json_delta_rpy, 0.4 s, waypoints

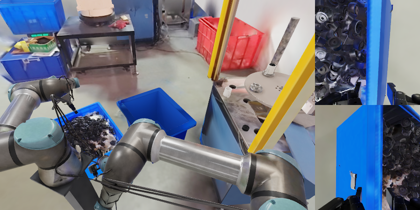R 254 442 221, 38 60 -71, 38 59 71, 47. L 536 891 225, -3 -45 -89, 47 79 -41, 48. Camera -193 -134 1236, 69 29 -66, 38 -92 0

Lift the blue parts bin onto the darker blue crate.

{"right": {"position": {"x": 2.0, "y": 4.0, "z": -3.3}, "grip": 0.47}, "left": {"position": {"x": -0.9, "y": -4.0, "z": -7.5}, "grip": 0.46}}
